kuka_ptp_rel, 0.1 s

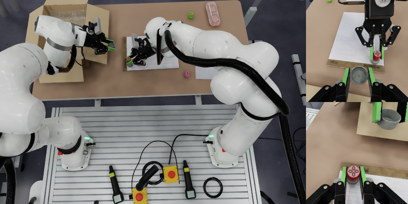R joints 46 14 -6 -124 83 135 -124, 401 97 52, -15 80 -59, 98 18 0, 24. L joints 4 -15 -15 -145 -68 126 117, 443 185 128, 14 -73 -67, -98 -18 0, 36. Camera -163 -23 1069, 31 0 -95, -1 -100 0

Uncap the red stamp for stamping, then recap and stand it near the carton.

R: PTP_REL {A1 -0.10, A2 -0.57, A3 -0.06, A4 -0.06, A5 -0.59, A6 -0.21, A7 0.66}
R: GRIP(0.0)
L: GRIP(0.3)
